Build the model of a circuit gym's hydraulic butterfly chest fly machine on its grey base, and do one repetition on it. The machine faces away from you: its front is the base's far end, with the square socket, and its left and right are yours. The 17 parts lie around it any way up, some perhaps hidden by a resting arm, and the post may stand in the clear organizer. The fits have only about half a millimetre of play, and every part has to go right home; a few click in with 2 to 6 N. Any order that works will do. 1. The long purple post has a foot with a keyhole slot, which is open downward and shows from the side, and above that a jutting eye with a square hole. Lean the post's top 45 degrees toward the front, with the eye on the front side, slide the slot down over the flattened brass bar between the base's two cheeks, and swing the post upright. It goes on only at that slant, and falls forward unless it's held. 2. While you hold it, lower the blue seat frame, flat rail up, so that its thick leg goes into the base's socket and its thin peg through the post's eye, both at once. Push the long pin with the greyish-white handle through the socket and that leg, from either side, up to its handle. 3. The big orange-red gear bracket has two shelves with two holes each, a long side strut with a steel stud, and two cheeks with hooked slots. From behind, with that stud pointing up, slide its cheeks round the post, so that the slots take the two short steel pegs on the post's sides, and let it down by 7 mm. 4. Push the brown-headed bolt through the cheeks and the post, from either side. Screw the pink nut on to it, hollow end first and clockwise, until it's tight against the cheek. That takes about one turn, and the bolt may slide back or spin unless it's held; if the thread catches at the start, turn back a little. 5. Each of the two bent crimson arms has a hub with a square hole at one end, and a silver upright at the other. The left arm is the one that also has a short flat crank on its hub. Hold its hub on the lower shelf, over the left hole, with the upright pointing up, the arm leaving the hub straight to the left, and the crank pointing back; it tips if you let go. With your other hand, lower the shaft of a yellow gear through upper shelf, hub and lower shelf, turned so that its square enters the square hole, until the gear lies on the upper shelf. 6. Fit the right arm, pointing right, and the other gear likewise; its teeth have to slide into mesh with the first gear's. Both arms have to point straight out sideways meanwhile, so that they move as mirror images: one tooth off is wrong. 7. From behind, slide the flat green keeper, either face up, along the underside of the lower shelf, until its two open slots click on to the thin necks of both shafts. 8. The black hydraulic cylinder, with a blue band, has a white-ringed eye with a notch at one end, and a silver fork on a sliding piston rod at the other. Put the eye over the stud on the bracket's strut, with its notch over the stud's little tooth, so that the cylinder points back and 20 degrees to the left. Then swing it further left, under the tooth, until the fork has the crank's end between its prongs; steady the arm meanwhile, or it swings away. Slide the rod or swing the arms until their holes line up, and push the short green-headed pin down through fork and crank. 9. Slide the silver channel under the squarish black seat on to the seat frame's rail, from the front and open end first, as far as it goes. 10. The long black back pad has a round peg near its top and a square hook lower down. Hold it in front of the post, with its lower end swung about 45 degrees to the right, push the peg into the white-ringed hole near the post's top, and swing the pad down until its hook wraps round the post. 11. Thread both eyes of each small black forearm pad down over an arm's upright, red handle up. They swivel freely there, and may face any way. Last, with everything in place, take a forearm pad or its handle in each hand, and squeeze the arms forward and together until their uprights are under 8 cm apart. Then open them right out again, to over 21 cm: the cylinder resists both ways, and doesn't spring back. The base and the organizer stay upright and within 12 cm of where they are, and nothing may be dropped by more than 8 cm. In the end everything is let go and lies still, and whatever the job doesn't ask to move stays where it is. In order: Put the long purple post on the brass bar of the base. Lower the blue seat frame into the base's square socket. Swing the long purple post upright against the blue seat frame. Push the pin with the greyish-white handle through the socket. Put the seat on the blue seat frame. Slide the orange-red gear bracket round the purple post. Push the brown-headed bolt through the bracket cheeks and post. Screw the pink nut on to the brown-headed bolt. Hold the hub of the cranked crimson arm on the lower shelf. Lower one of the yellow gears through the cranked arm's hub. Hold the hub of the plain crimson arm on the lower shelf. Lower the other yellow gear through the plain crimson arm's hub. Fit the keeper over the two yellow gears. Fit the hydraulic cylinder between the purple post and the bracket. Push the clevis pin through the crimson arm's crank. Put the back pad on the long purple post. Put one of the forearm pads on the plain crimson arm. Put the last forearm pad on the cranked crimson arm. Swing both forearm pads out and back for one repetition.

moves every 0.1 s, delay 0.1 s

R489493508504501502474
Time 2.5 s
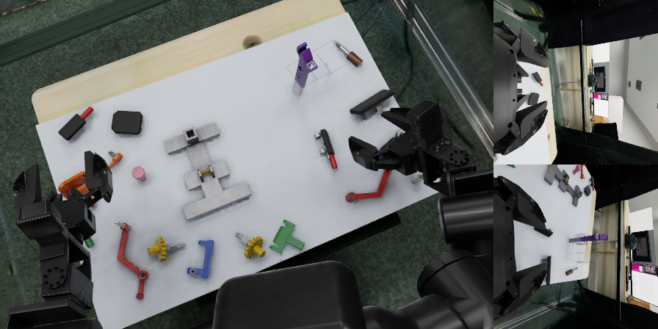C573 R558738347449560562579503562082e604722235 L416701318474527593596498527082e449729201

R479486517508502505474
R472482519510502507478
R482489513506502504488
R481490512506501504500e497501501
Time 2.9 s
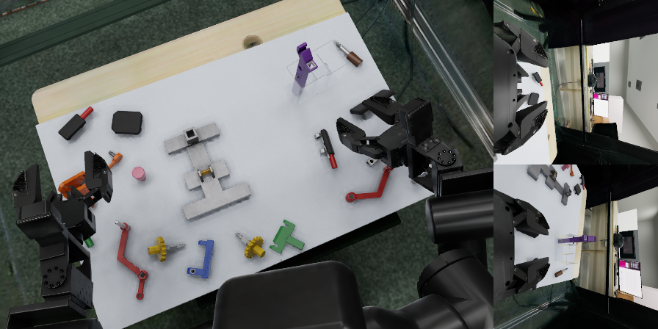C573 R551733353448550569580501560058e598724235 L416701318474527593596498527082e449729201

R478486518509502505500e497501501
R477487517509502505500
R482491511506501504500
R484492510505501504500
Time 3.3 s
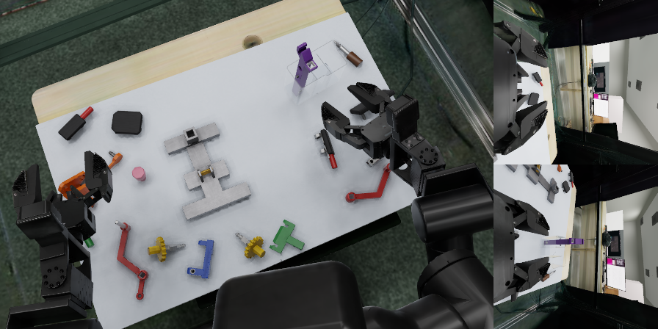C573 R542728359447539576582500557057e596725236 L416701318474527593596498527082e449729201

R486492511505501503500e507498505
R486493509504501503500e513497507
R492496507503501502500
R492497505502500502500
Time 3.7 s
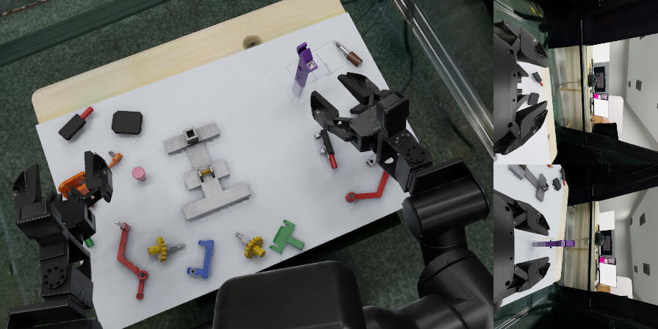C573 R537724363447531579583500556057e597725238 L416701318474527593596498527082e449729201

R493496505502501501500e509497505
R494496504502501501500e514496505
R495499503502500501500
R498501502
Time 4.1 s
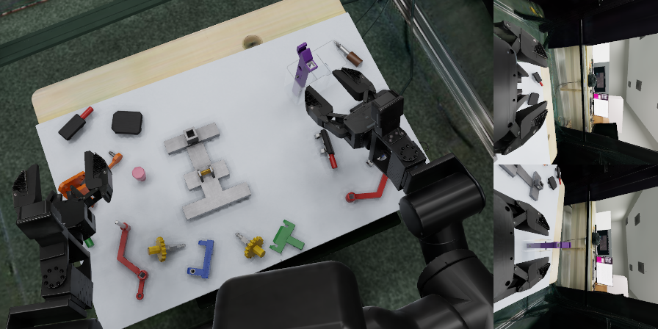C573 R534722365447527580583500555057e599725239 L416701318474527593596498527082e449729201

R498500502
R497498503502500500500e512496505
R495497503e514495505
R498501501
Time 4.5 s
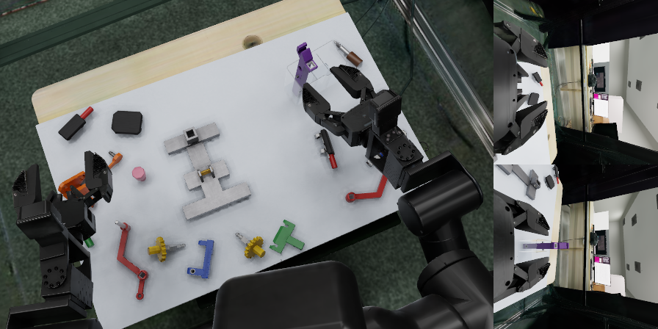C573 R533721366447525581584500555057e601724240 L416701318474527593596498527082e449729201

hold
hold
hold
R495503507500501501478
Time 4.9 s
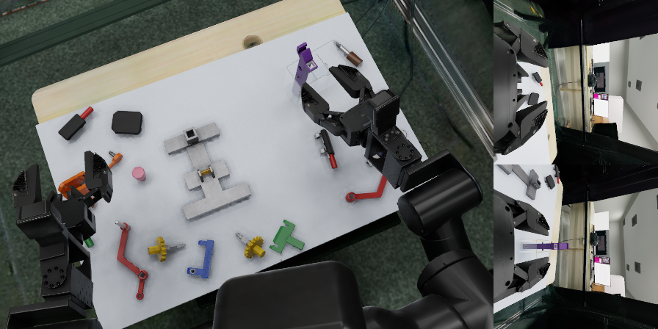C573 R533721366447525581583499555057e602724242 L416701318474527593596498527082e449729201

R491505513500501501478
R490504514499500500483
R493503512500500500493e504499517
R496501507e508497511
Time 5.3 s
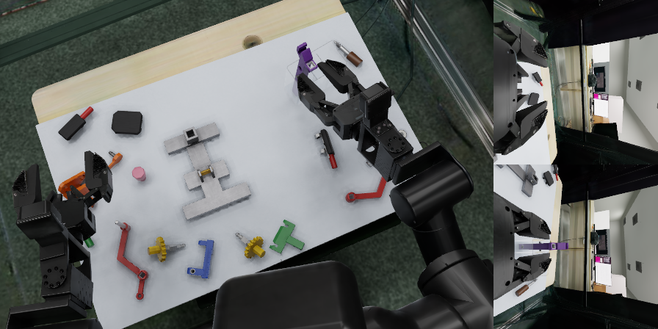C573 R530723371447525581584500554036e600725246 L416701318474527593596498527082e449729201

R497503504
R496501505
R496501506
R498500504
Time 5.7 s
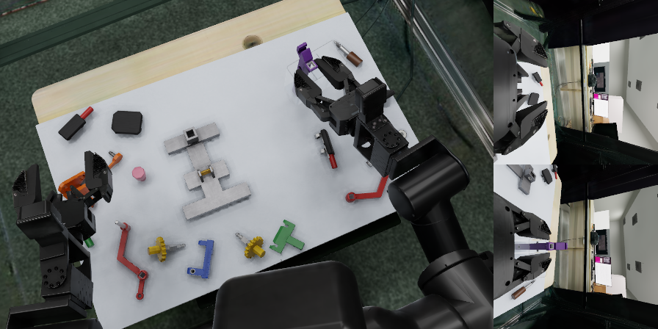C573 R528724373447525581584500555035e602724249 L416701318474527593596498527082e449729201

R498500503
R497501504e504498508
R497502505e505498509
R497501505
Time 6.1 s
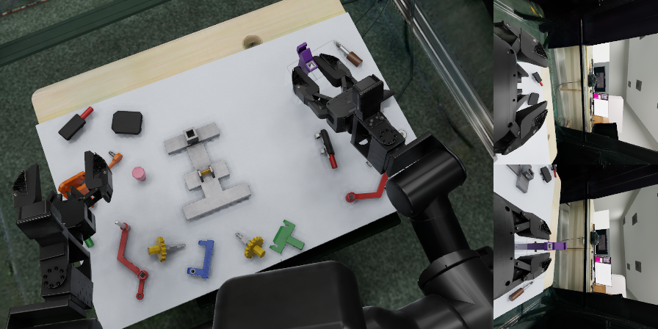C573 R527724374447525581584500554035e602724251 L416701318474527593596498527082e449729201

R498500502500500500466
R499500501500500500466
R500500500500500500476
R500500500500500500481
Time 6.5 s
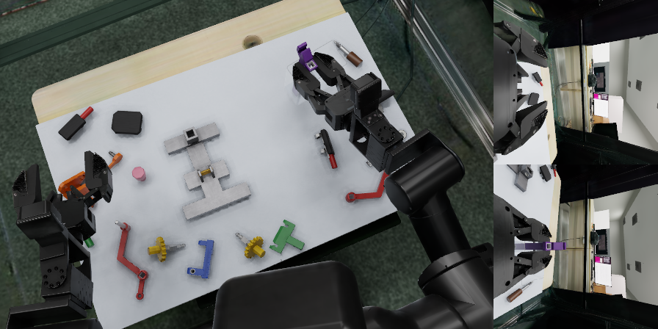C573 R527724375447525581584500554020e602724253 L416701318474527593596498527082e449729201

R500500500500500500481
R500500500500500500481
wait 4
R500479500
R500459500
R500442502
R501441502
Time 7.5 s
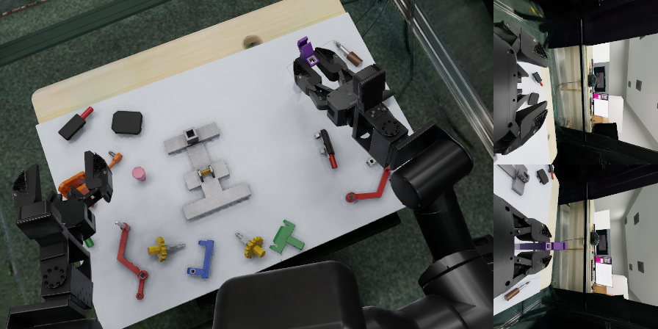C573 R526716375447527580584501555020e600724258 L416701318474527593596498527082e449729201

R501441502
R502441503
R502461503
R502482502
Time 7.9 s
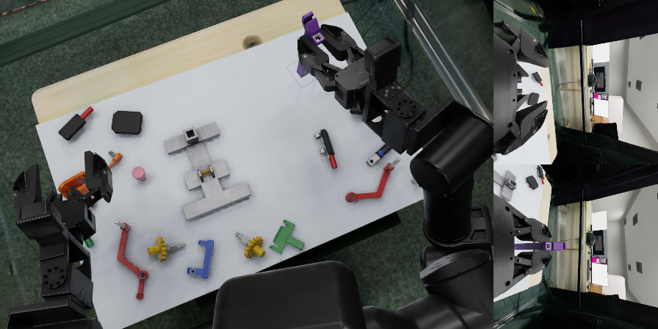C573 R526695375447526581584500555020e593724272 L416701318474527593596498527082e449729201

R500499500
hold
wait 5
R499498500e499500502
R496496502501499501490e499499503
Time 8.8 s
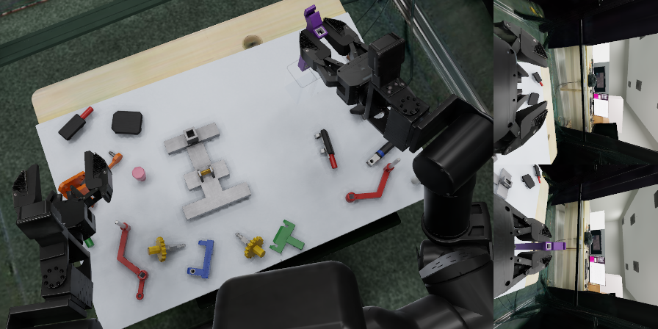C573 R527693376447525581584500554020e592723274 L416701318474527593596498527082e449729201

R490492504502498502490e499498505
R485489506503497503490e499498507
R480486507504496503490e499497508
R476484508505496504490e500496510
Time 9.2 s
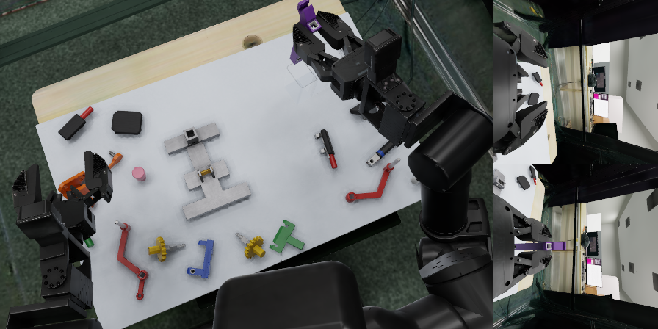C573 R522689377444520580582501557020e591723275 L416701318474527593596498527082e449729201

R472481508506495505490e500496510
R470481508506494505490e499495512
R467479507507494505490e499495513
R465478507508494506490e499494514
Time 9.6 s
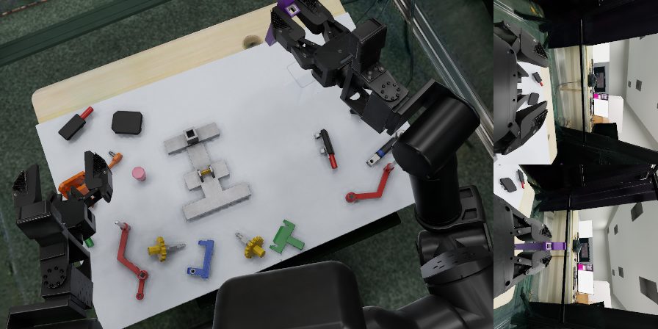C573 R510681380437508578578501563020e591721280 L416701318474527593596498527082e449729201

R463479504508493506490e499493514
R462481502508492505490e499493515
R461481500509492505490e498492516
R462482498510492504490e499491516
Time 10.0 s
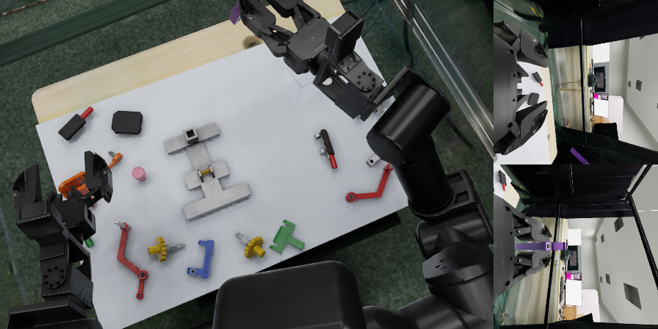C573 R495671381430492571571500570020e591718285 L416701318474527593596498527082e449729201

R462485495510492504490e499491515
R464487493511492504490e500490515
R465491489511491503490e500490515
R467495486511491502490e500489514
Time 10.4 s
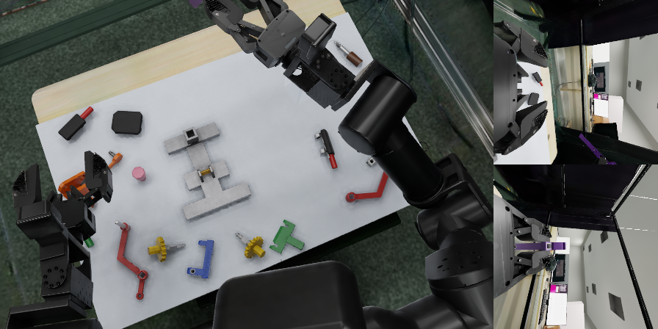C573 R480663378423476560563493577020e590715291 L416701318474527593596498527082e449729201

R469498483512492502490e501489514
R472502480512491502490e501489513
R475507476512490501490e502489512
R480510475513491500490e503489512
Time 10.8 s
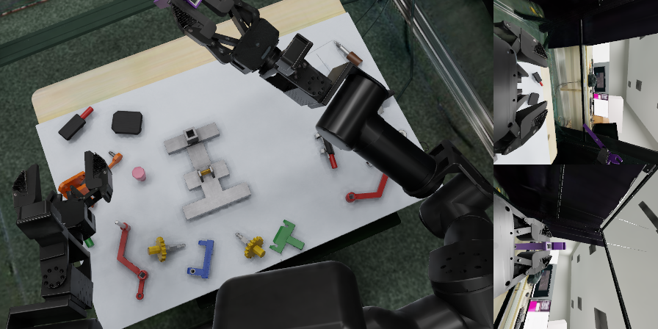C573 R469662370418463544553481583020e591710296 L416701318474527593596498527082e449729201

R484513473513491499490e503488511
R488517472512490499490e503489511
R493519471512490499490e503489510
R497522470512490498490e504489509
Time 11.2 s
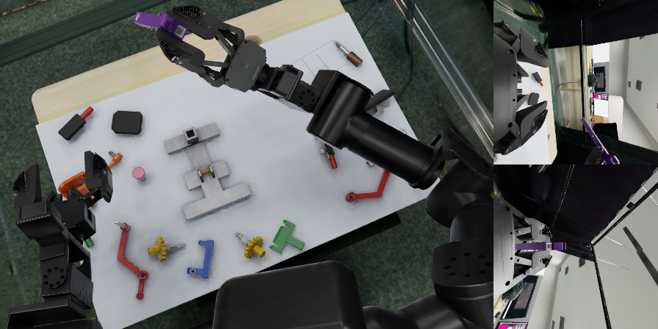C573 R463665359414456526543467584020e592707300 L416701318474527593596498527082e449729201

R501523470511490498490e504489508
R504525471511490498490e504489508
R508526471510490497490e504490507
R511526473509491497490e505490506
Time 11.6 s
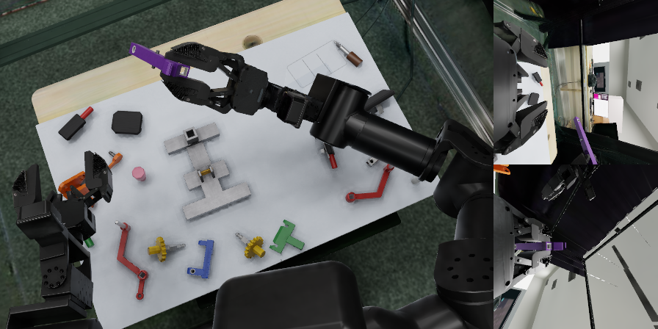C573 R464675343411455503528450582020e593702304 L416701318474527593596498527082e449729201

R514524475508491497490e505491505
R515523477508491497490e504492505
R516521480507492497490e504492504
R516520482506493497490e504493504
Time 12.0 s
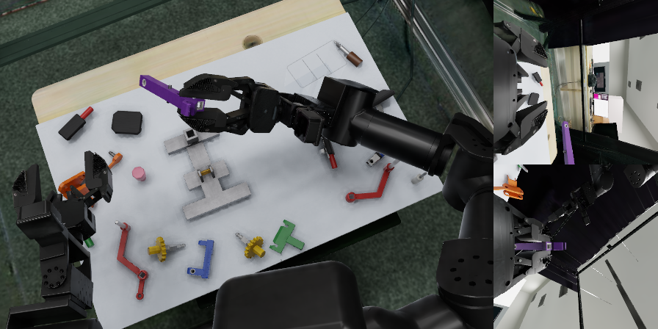C573 R470684332410458485515440578020e595698306 L416701318474527593596498527082e449729201

R516517484505494498490e504494503
R514514487504495498490e503495502
R511512491503496498490e502496502
R509508495502497499490e501497502
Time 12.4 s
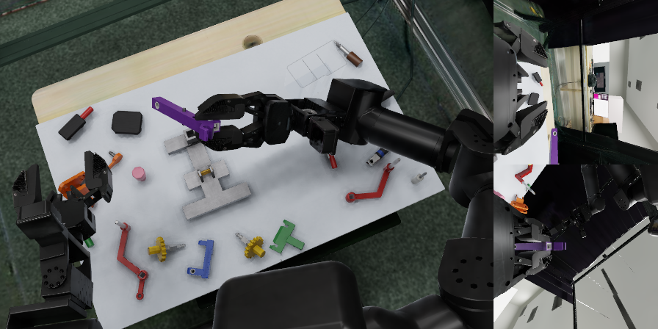C573 R476690325411462474506434575020e596696307 L416701318474527593596498527082e449729201

R505505498e501498501
R502502500e502498500
hold
R500499502
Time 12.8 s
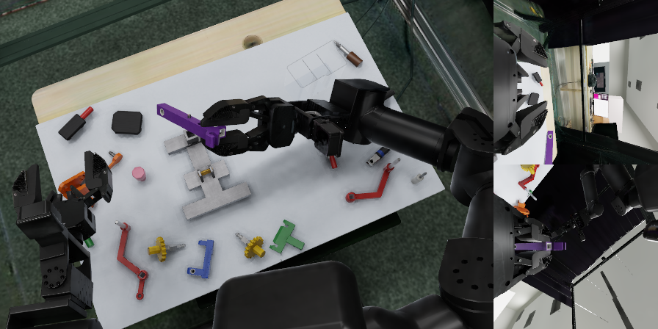C573 R478693323412463472504433574020e596696307 L416701318474527593596498527082e449729201

R500498501
R500498501
hold
R500499502
R500499502
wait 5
R500510501 L507500502497506504461
R500521501 L513501504494512508461
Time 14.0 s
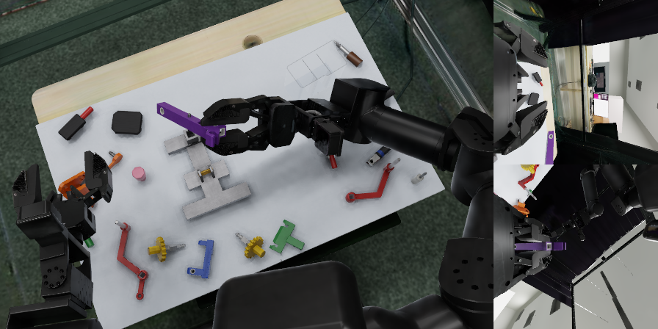C573 R478693324412463472504433574020e596696307 L417702318475528593597500526080e447728200

R500517500 L515500505493514510466
R500505501 L515500504493515510480e451478495
L515500504494515510494e450474491
L512500504494514511500
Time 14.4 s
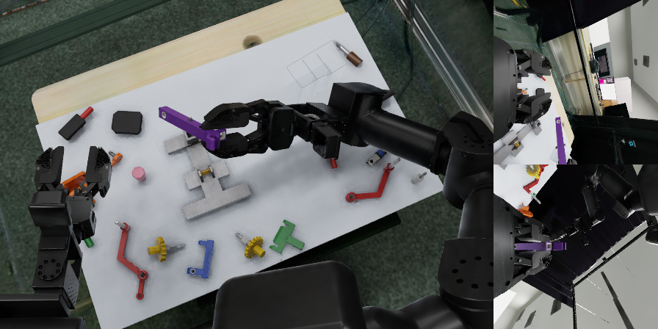C573 R478697324411463472504433574020e594698307 L423702319491535593599514505044e431721199

L516501505495516510500
L516500505496516510500
L514502504496515510500
L515501504497516509500e466463493
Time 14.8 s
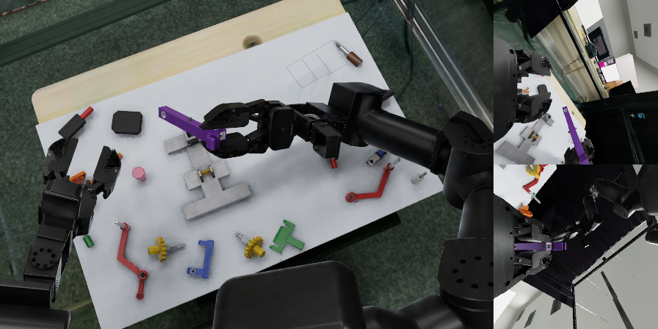C573 R478697324411463472504433574020e594698307 L430702321507541591594527481044e415710196

L514502504497516509500e470463493
L514503504497516510500
L515502504498516509500
L514502504499517509500
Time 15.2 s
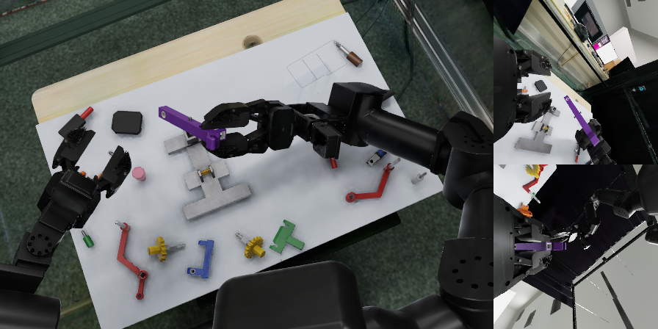C573 R478697324411463472504433574020e594698307 L436702323521545587584537461044e405697194

L514502504500517508500
L514502504500516508500
L514502504501516508500
L514501505501517508500
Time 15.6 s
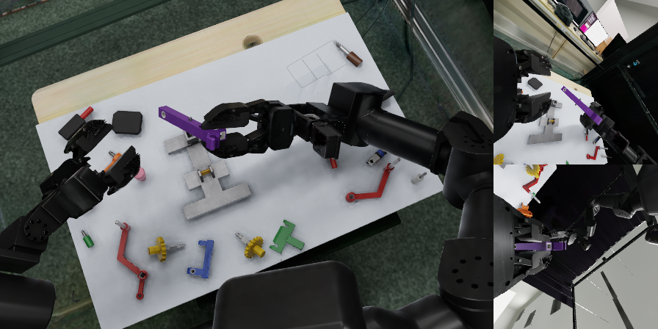C573 R478697324411463472504433574020e594698307 L444702325538550578564547439044e399688196

L514502505501517507500
Re501504496 L514500505503517506500
Re501504496 L515500505503517505500
L515501505503517505500
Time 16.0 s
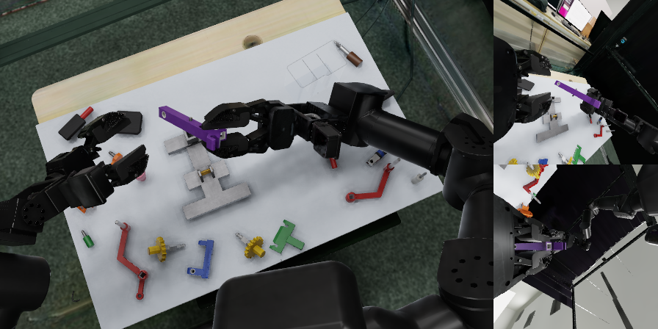C573 R478697324411463472504433574020e594699306 L450703326552552568542554427044e399687201

L515500505504517505500
L515500505505517505500
L509500504503510502500
L508500504502508501500
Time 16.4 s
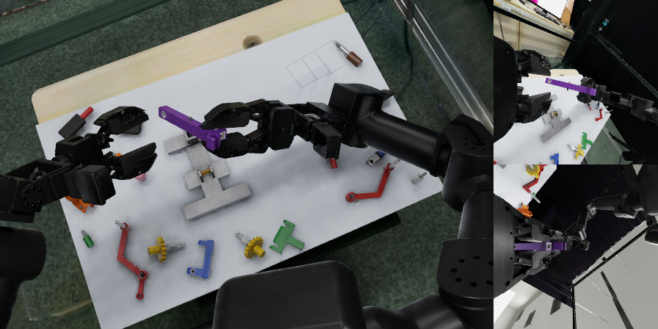C573 R478697324411463472504433574020e594699306 L456703327563553557520560423044e400690209

L509500503503511502500
L510500503503511502500
L505501502502506501500
L504500502502504501500
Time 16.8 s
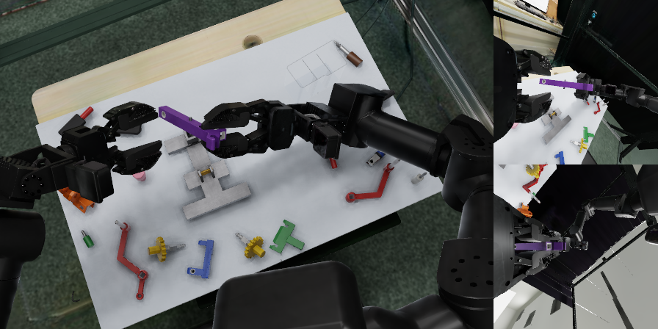C573 R478697324411463472504433574020e594699306 L459703328569552550508563423044e401691214

L505501502502506501500
L506500502502507501500
L506500502502506501500
L505500502502505501500
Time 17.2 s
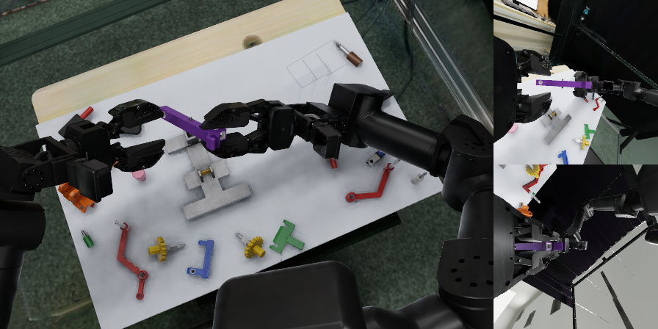C573 R478697324411463472504433574020e594699306 L461703329572552545500566425044e403692218

L503501501501504501500
L502500501501503500500
hold
hold
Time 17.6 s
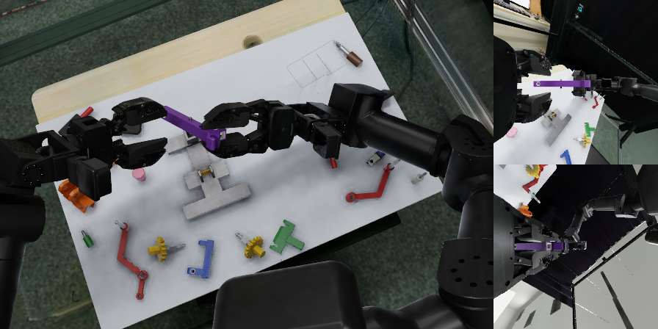C573 R478697324411463472504433574020e594699306 L462703329574552543496567426044e404693221

hold
hold
L507505503500500500490
L512509506500500500490
L513509506499500500492
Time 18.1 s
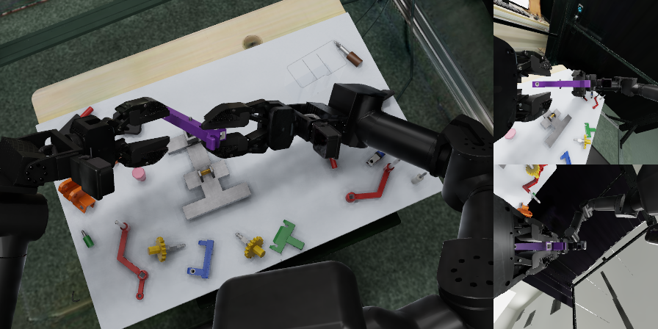C573 R478697324411463472504433574020e594699306 L463703330574551543496567426041e404693221

L510507505
L508505505
L506505504
L504504504
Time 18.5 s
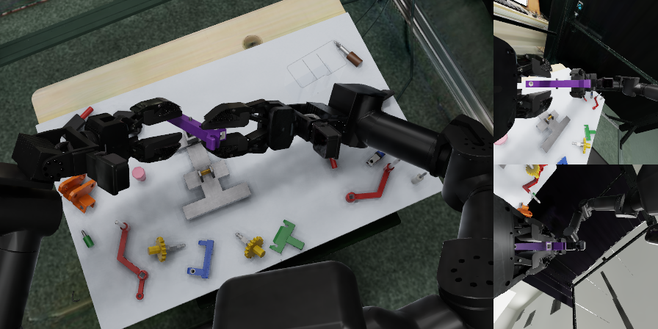C573 R478697324411463472504433574020e594699306 L468707332574552542496567426034e406695224

L504504504
L505504504
L505504503
L503502502
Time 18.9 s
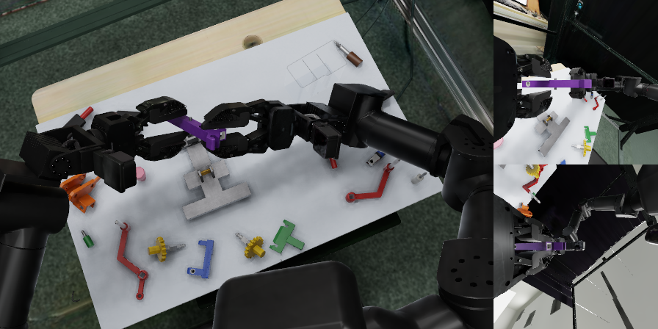C573 R478697324411463472504433574020e594699306 L470708333574552542496567426034e407696225

L501501501500500499466
L500501501500500500466
L500501501500500500476
L500500500500500500481
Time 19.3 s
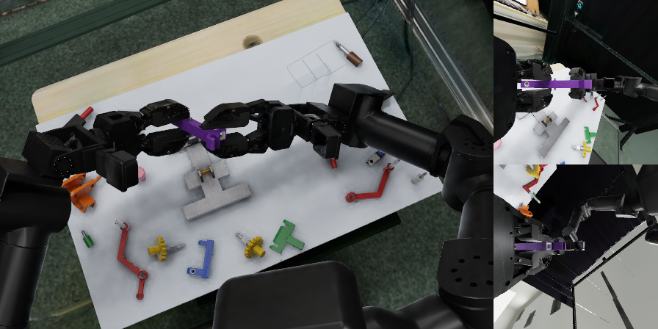C573 R478697324411463472504433574020e594699306 L471709334575551542496567426020e407696225

L500500500500500500481
L500500500500500500481
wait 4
R500500500501500500514
R500500500501500500511
R500500500500500500509
hold
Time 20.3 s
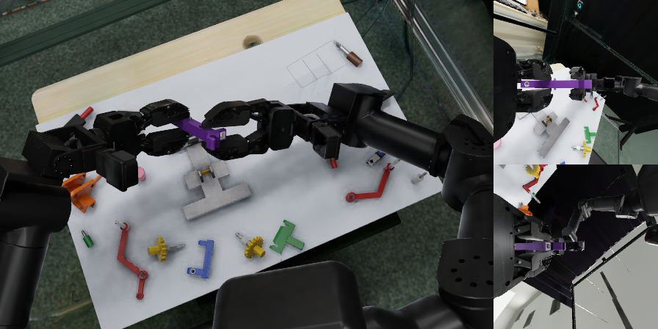C573 R478697323412463471504433574028e594699306 L471709334575551542496567426020e407696226

hold
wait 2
R510505503
R520509506
R522512508
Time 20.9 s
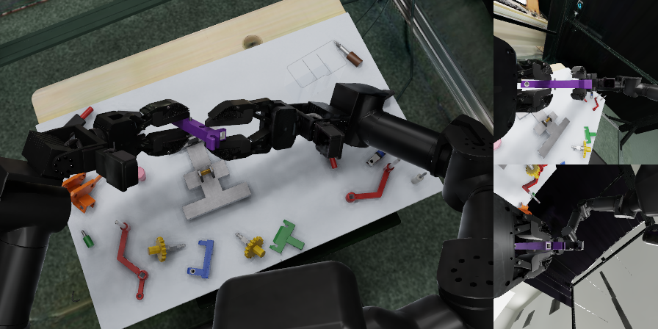C573 R481697324412462471505433574030e594699306 L471709334575551542496567426020e407696226

R518511507
R514509505
R512508504
R510506503
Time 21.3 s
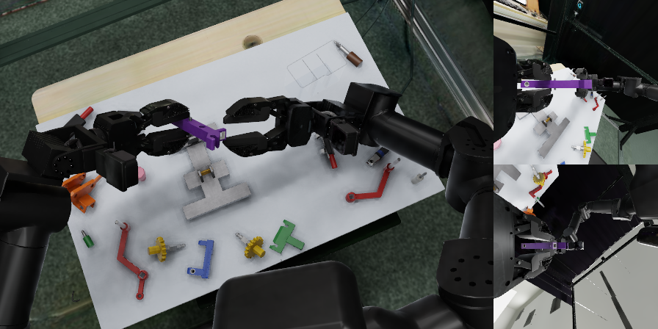C573 R488700327412463472505433574030e595699305 L471709334575551542496567426020e407696226

R508505503
R507505502e502506494
R506505502e502507494
R505503503
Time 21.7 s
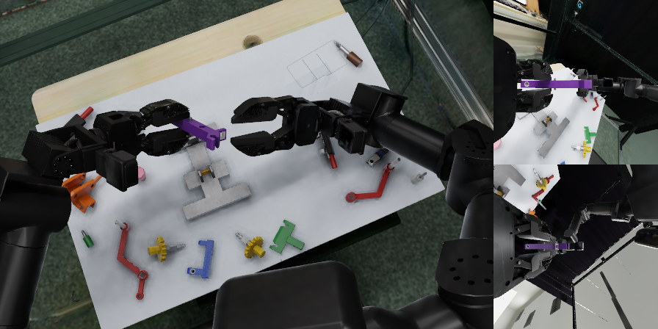C573 R491702327412463471504433574030e596700304 L471709334575551542496567426020e407696226

R505502503
R504502501
R502502500
R502502500
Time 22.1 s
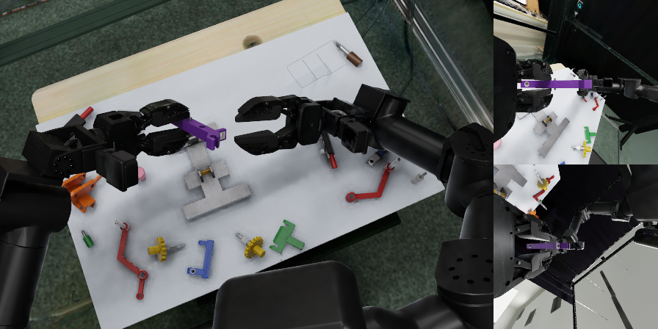C573 R492703328412463472505433574030e596701303 L471709334575551542496567426020e407696226

R502502500e502505495
Re502505495
hold
hold
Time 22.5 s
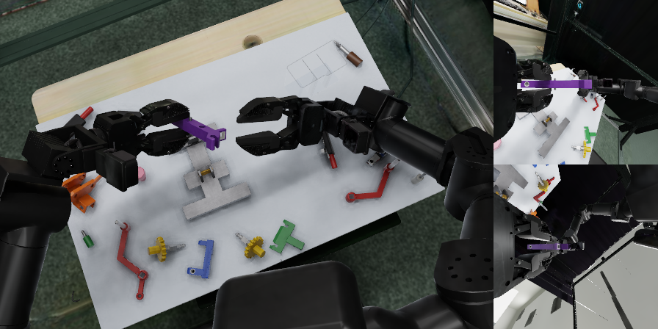C573 R493703328412463472504433574030e596702302 L471709334575551542496567426020e407696226

hold
hold
R500492500494497495500
R500485500489494491500
R501482495488492490500
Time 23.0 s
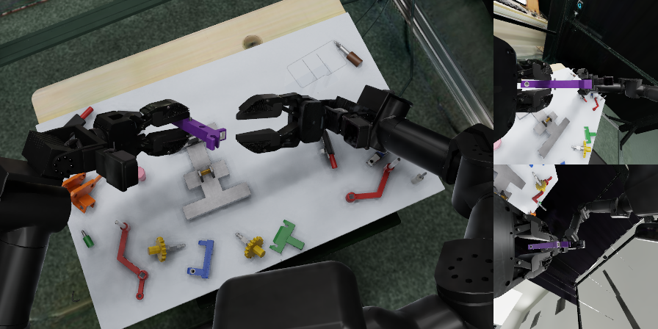C573 R493701330410465473500438578030e600699303 L471709334575551542496567426020e407696226

R500484492487492490500
R501485493487493489500
R501485494487493489500
R502486494487493490500
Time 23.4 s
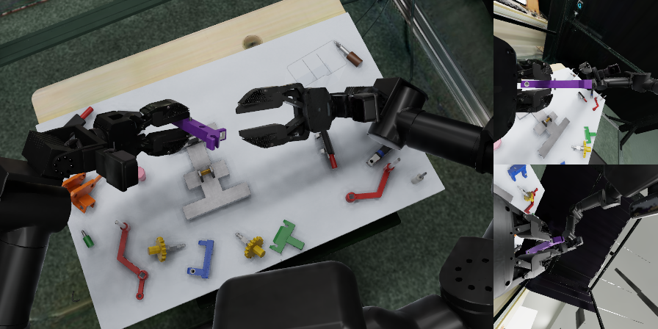C573 R494695329408474470483456588030e610687305 L471709334575551542496567426020e407696226

R502487494487494490500
R503489495487495489500
R503490496487495490500
R503492496487496490500
